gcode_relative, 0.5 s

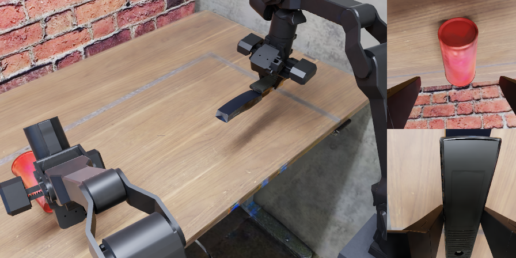R 420 -384 133, 12 -4 -99, 99 11 11, 33. L 540 162 94, 74 -9 -66, 18 98 6, 86. Camera -78 359 724, 55 -53 -65, -69 -72 0

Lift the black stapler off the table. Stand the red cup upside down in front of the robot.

T1 G91 G1 X0.0 Y0.0 Z0.0 A0.0 B0.0 C0.0 S0.0
T2 G91 G1 X6.7 Y0.2 Z-5.3 A0.9 B6.4 C1.0 S86.0
